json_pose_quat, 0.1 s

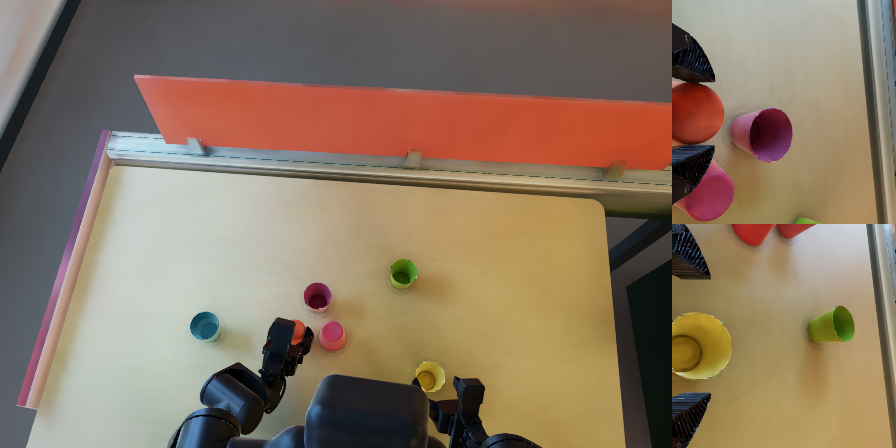R 234 -199 130, 69 21 -69, 12 -98 -18, 95. L 336 157 124, 69 -12 -71, -18 -98 0, 57. Camera 16 43 1495, 41 2 -91, 7 -100 1
{"right": {"position": [0.234, -0.199, 0.130], "rotation": [0.105, -0.920, -0.023, -0.376], "gripper": 0.095}, "left": {"position": [0.336, 0.157, 0.124], "rotation": [0.033, 0.921, -0.083, 0.379], "gripper": 0.057}}

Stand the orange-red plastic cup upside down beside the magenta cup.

{"right": {"position": [0.236, -0.199, 0.128], "rotation": [0.072, -0.922, -0.051, -0.378]}, "left": {"position": [0.336, 0.154, 0.119], "rotation": [0.034, 0.921, -0.082, 0.379], "gripper": 0.045}}
